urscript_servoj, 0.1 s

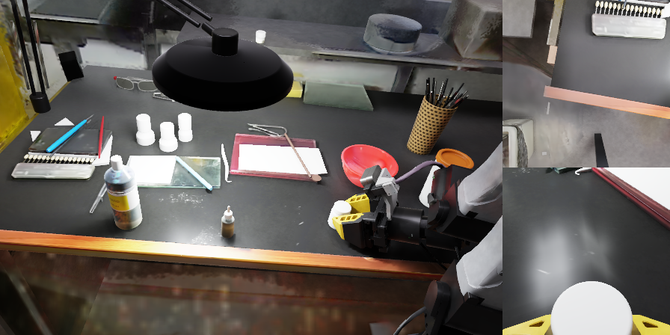R joints -27 93 13 19 -65 -60, 253 -268 28, 59 72 -36, 78 -63 2, 33. L joints 13 78 97 -84 6 13, 276 358 303, 45 0 -89, -1 -100 -1, 94. Camera -145 3 484, 75 -17 -63, -16 -98 8
servoj([-0.4704, 1.6313, 0.2264, 0.3379, -1.1407, -1.0397]) # right
rq_move(166) # right
servoj([0.2303, 1.3536, 1.7015, -1.4617, 0.1049, 0.2194]) # left
rq_move(0) # left

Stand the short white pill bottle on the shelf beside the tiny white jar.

servoj([-0.4725, 1.5604, 0.2340, 0.2998, -1.1517, -1.0304]) # right
rq_move(186) # right
